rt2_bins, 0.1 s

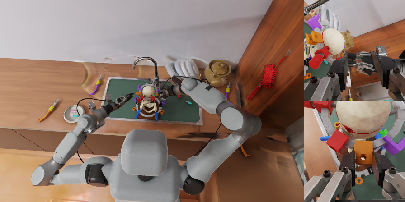R 519 -32 249, 27 55 -79, 90 -43 1, 24. L 443 124 346, 69 -71 -12, -13 -29 95, 34. Camera -163 -35 1227, 55 3 -84, 6 -100 0

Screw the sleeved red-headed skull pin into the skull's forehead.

0 128 128 128 128 128 128 222 122 133 115 117 134 133 167
